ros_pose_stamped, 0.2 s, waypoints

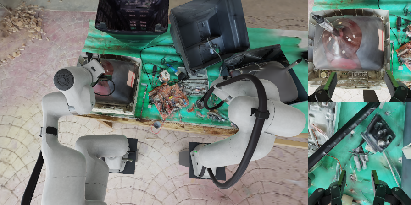R 420 -418 64, 10 4 -99, 20 -98 -2, 53. L 350 358 410, 49 2 -87, 0 -100 -2, 91. Camera -30 52 1172, 32 1 -95, 6 -100 1
right_pose: {position: {x: 0.4200, y: -0.4176, z: 0.0640}, orientation: {x: -0.993, y: -0.102, z: -0.052, w: 0.016}}
right_gripper: {position: 0.0531}
left_pose: {position: {x: 0.3498, y: 0.3577, z: 0.4105}, orientation: {x: -0.967, y: 0.001, z: -0.254, w: 0.009}}
left_gripper: {position: 0.0908}

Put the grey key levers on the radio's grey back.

right_pose: {position: {x: 0.4213, y: -0.4247, z: 0.0580}, orientation: {x: -0.989, y: -0.138, z: -0.059, w: 0.008}}
right_gripper: {position: 0.0535}
